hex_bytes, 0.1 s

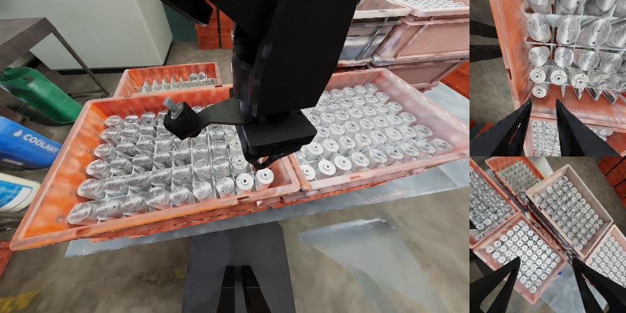R 277 -83 314, -33 83 45, 55 -22 81, 84. L 38 187 111, 4 99 -9, -22 10 97, 39. Base. Camera 444, 0 87 50, 100 0 0

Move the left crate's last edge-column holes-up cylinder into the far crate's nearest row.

80080080080080080027C7F87D081780080C8189D4800800800
